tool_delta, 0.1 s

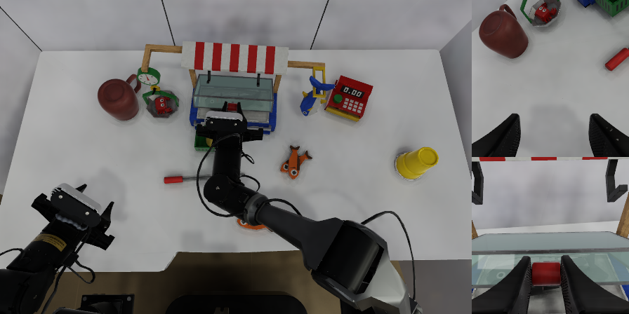R -7 631 327, 6 24 97, 100 1 -7, 22. L -274 589 106, 9 71 70, 78 38 -49, 54. Camera 757, 0 95 31, 100 0 0

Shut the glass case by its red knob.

R473500493500491500494 L500500500500500500499
